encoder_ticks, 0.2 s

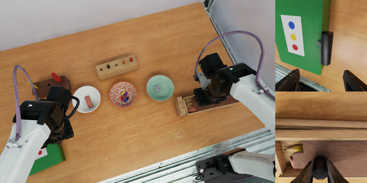R joints 2 87 60 -64 1 5, 249 -301 80, -2 -1 -100, -7 -100 1, 18. L joints -20 100 79 -80 -19 -31, 273 262 118, -6 38 -92, 13 -92 -38, 57. Camera 153 -3 759, 29 -9 -95, -29 -96 0
2067,3043,2731,1324,2057,2108,18,1816,3186,2941,1137,1832,1694,57

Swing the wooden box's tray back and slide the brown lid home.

2099,3047,2740,1324,2050,2157,4,1816,3186,2941,1137,1832,1694,56
